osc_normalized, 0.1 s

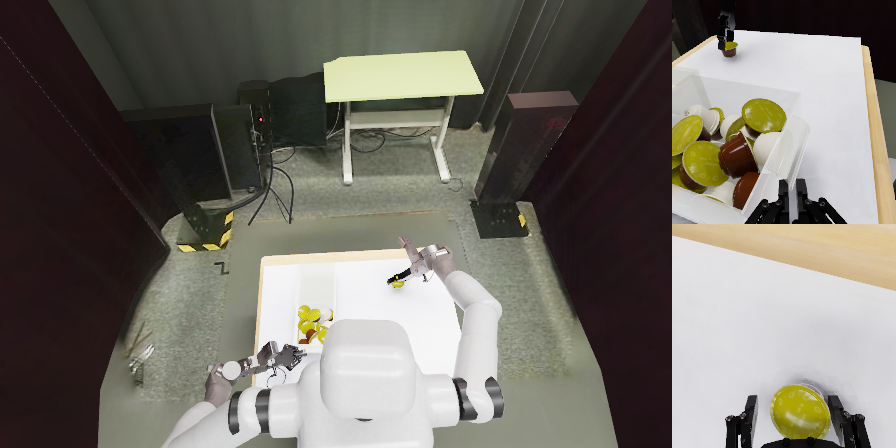R 524 -215 35, 9 41 -91, 27 -89 -37, 65. L 243 169 75, 25 -91 -34, -96 -27 0, 7. Camera -109 47 1405, 57 -2 -82, -5 -100 -2

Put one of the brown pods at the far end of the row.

[-0.011, -0.010, 0.054, -0.004, 0.006, 0.002, -0.87, 0.000, 0.000, 0.000, 0.000, 0.000, 0.000, 1.00]
